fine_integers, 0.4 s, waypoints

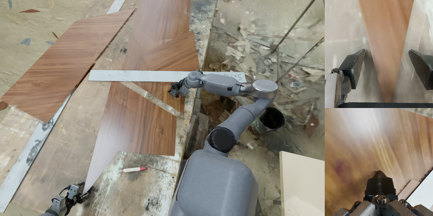R 367 -559 9, 54 -2 -84, 84 -3 54, 0. L 544 203 10, 5 -58 -82, -100 -7 -1, 61. Camera 145 49 1083, 18 -39 -90, -91 -41 0
36718,-55894,927,19314,18579,5451,0,54388,20274,1034,19395,-18145,6259,6100

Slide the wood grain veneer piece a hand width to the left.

36313,-55880,635,19422,18665,5360,0,54184,20494,825,19495,-18151,6150,0
